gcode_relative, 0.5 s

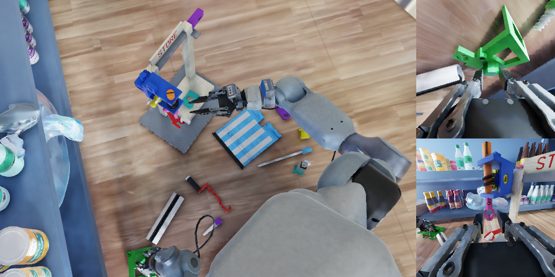R 443 -230 292, 61 79 -4, 79 -61 1, 28. L 267 212 38, 43 31 -85, -14 95 28, 32. Camera 116 44 1433, 19 -20 -96, -72 -69 0

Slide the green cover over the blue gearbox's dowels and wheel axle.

T1 G91 G1 X-33.8 Y28.8 Z35.9 A1.8 B6.6 C1.1 S29.1
T2 G91 G1 X0.1 Y-0.4 Z19.7 A0.0 B0.0 C0.0 S0.0
